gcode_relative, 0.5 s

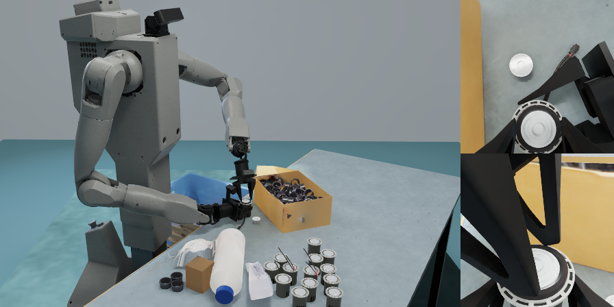R 419 102 44, 55 83 -11, 83 -56 0, 52. L 417 101 84, 28 -43 -86, -83 -56 1, 41. Camera 952 -1598 929, -31 89 -34, 94 33 0

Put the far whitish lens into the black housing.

T1 G91 G1 X0.0 Y0.0 Z0.0 A0.0 B0.0 C0.0 S44.3
T2 G91 G1 X-1.0 Y-2.9 Z37.9 A0.0 B0.0 C0.0 S41.7
